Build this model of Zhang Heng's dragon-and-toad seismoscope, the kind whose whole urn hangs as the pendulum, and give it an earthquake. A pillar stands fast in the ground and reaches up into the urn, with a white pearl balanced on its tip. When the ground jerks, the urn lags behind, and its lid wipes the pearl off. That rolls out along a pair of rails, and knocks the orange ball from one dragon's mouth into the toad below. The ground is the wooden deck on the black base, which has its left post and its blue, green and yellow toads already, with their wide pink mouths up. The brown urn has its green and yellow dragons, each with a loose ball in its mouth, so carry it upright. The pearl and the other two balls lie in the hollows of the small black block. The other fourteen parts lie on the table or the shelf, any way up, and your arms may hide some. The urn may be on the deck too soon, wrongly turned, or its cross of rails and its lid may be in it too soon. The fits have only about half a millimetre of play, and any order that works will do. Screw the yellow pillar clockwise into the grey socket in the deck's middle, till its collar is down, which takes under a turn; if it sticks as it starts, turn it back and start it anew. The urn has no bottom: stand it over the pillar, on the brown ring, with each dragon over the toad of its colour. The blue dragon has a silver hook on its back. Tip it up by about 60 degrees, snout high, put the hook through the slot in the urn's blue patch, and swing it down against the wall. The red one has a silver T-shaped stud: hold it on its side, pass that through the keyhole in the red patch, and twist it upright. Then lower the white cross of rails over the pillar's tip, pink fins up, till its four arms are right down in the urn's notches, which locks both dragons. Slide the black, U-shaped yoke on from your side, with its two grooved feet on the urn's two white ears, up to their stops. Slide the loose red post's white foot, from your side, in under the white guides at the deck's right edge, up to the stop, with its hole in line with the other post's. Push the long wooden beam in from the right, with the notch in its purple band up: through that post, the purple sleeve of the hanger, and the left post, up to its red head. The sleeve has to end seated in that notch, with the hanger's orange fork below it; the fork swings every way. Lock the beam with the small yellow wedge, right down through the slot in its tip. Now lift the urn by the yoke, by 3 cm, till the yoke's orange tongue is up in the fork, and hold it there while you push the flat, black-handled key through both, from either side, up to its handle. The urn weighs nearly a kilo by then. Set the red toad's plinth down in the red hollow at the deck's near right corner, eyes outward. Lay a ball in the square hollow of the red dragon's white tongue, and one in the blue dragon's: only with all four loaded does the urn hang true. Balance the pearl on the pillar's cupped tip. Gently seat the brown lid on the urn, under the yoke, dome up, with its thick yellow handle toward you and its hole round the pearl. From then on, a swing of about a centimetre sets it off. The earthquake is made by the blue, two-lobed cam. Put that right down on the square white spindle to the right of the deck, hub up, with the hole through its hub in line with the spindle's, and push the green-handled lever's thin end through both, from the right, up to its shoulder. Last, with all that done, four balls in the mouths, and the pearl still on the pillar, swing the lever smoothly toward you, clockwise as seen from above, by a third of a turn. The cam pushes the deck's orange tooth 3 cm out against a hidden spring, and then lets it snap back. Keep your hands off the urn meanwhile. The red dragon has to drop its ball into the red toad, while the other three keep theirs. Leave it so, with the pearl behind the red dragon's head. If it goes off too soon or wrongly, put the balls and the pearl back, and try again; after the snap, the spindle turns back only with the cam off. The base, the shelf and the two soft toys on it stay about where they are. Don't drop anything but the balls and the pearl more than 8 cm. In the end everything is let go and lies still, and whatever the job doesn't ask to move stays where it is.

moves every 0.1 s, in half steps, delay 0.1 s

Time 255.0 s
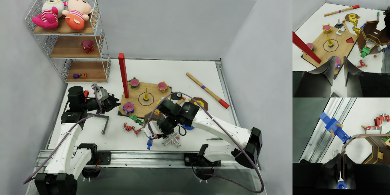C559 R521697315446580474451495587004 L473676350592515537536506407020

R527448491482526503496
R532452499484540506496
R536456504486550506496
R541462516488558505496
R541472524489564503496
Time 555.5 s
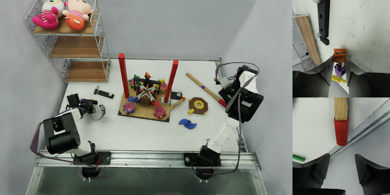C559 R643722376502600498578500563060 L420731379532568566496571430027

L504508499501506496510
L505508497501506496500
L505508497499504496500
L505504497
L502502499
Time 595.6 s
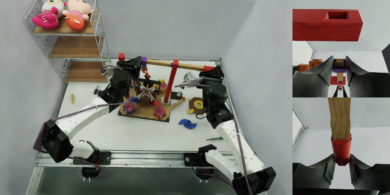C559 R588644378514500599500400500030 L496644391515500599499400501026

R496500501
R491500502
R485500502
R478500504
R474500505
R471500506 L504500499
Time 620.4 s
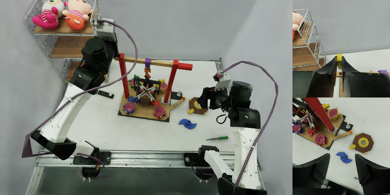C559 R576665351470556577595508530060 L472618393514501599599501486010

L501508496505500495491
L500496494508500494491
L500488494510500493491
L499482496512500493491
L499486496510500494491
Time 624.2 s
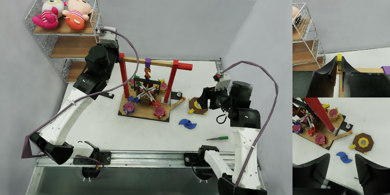C559 R576665351470556577595508530060 L473624393514500599599501486010

L498508499
L499502498
L499494498
L499492498505502497491
L499488498505502497491
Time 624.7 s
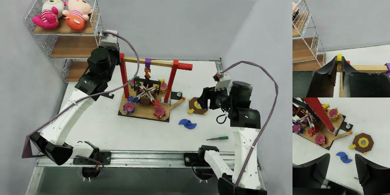C559 R576665351470556577595508530060 L473628393514502599599502486010

L499488498505502497491
L499488498505502497491
L499488498505502497491
L499488498505502497491
L499488498
L499490498
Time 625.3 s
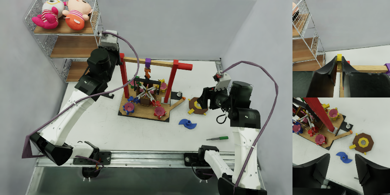C559 R576665351470556577595508530060 L473627393514500599599502486010

L498492499
hold
hold
hold
L501504502
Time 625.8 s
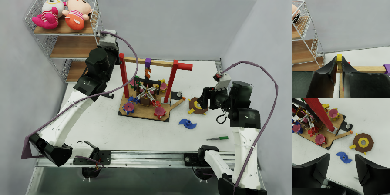C559 R576665351470556577595508530060 L472625393515499599599501485010

L499504502
L499504502
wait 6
L499506502
L499510502
L499514502
L499516502501498498491
L500512500
L498508499
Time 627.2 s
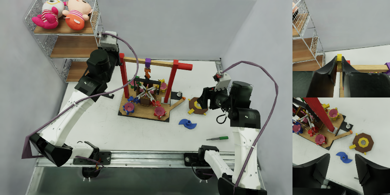C559 R576665351470556577595508530060 L472629393515500599599502485010

L498510499
L498510501
L498510501
L498510501
L498508501
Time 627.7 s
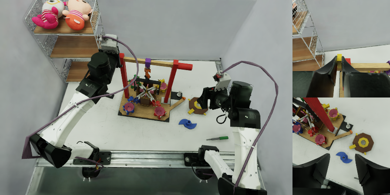C559 R576665351470556577595508530060 L472631393515500599599501485010

L498508501
L498504501
L498504501
L498504501
L498506501
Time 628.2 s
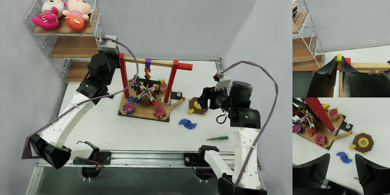C559 R576665351470556577595508530060 L472631393515498599599501485010

L498506501
L498504501
L499504502
L499504502
L499506502
L499504502
L501504502
L501504502
L501504502
L499502502
L500500500
L500500500500500500532
L500500500500500500532
L500500500500500500528
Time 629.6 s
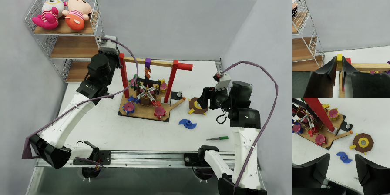C559 R576665351470556577595508530060 L472632393514498599599500486039

hold
L501496498
L501496498
L501496498
L501496498
L501496498
L501496498
L501496496
L499498489
L497498481
L493502459498500501500
L488504439497500503500
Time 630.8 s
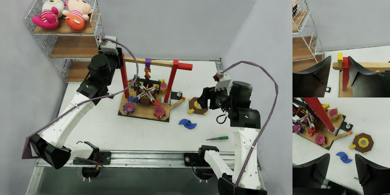C559 R576665351470556577595508530060 L471633393513499599599500487040

L475500420496502507500
L466502414493506510500
L449530436489506518484
L443564459483506524484
L439618489475506530488
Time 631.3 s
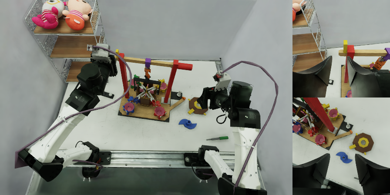C559 R576665351470556577595508530060 L464632379514500599599502486025

L437654509468506533500
L440670508465510530500
L444666501466514526500
L446650487470516519500
L448638477475518514500
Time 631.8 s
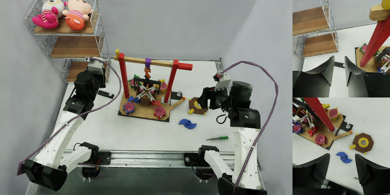C559 R576665351470556577595508530060 L447664381508525597598513488025

L452630486479518509500
L454624500482518505500
L457618527485518500500
L457616548486518498500
L453622555489518495500
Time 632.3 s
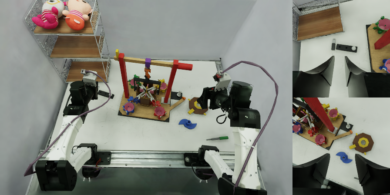C559 R576665351470556577595508530060 L432693380508543590598511485025

L449620554491518493500
L450614546496516491500
L450606546501514490500
L467590549504512493500
L483576551505512495500
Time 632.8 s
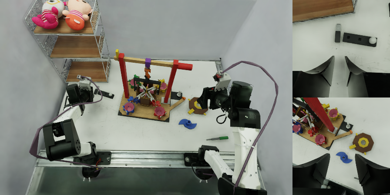C559 R576665351470556577595508530060 L419722387512556582599500486025

L505542547509512498500
L513514541511512499500
L513486535514512502500
L510476530514510502500
L512476524512510501500
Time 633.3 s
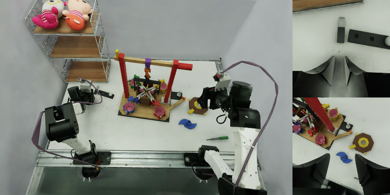C559 R576665351470556577595508530060 L418731390513557581599499485025

L512478522510510501500
L514480518508510500500
L514482518506510500500
L512484516506510500500
L509486513506508502500
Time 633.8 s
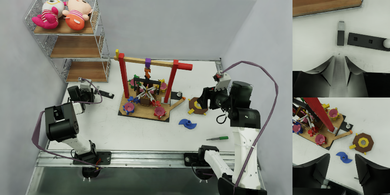C559 R576665351470556577595508530060 L419729392515554583598499483025

L505494505
hold
hold
hold
hold
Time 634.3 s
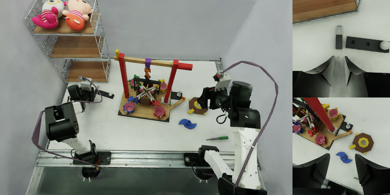C559 R576665351470556577595508530060 L420729393517553583598500480025

L499502504
L498502506
L498506514
L498508522
L500512529
L500516531
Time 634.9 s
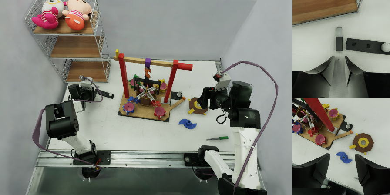C559 R576665351470556577595508530060 L420730396518553583598500479025

L500514529
L497514526501494498500
L496510522502494499500
L495506519501492498500
L494504513500492500500
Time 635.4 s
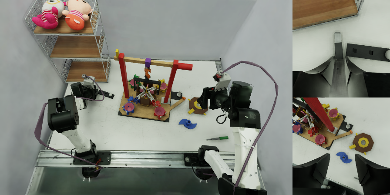C559 R576665351470556577595508530060 L421734400520553582597500477025

L495502511500492500500
L494500507501492498500
L491502504499492498500
L491502502499490498500
L491500502499490498500
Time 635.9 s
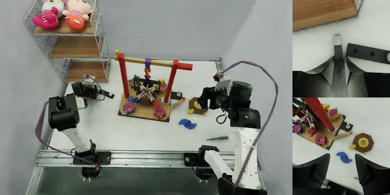C559 R576665351470556577595508530060 L422734402520553583597500476025

L492500500499492498500
L492502500498492499500
L494502498
L496500499
hold
